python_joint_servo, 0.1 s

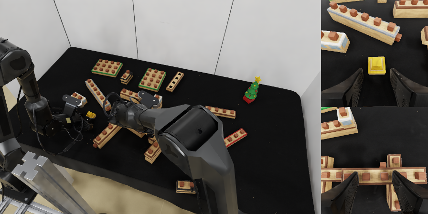R joints 65 115 -71 -39 53 104, 269 -14 97, 48 -14 -87, -28 -96 0, 59. L joints -17 110 -8 -10 -54 -1, 268 260 21, 69 -6 -72, -9 -100 0, 48. Camera -133 -193 736, 60 20 -77, 32 -95 0
right.servo_j([1.128, 2.002, -1.244, -0.688, 0.930, 1.811])
right.gripper.move(0.059)
left.servo_j([-0.300, 1.915, -0.135, -0.177, -0.943, -0.017])
left.gripper.move(0.048)

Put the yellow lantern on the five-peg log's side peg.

left.servo_j([-0.291, 1.943, -0.164, -0.167, -0.963, -0.022])
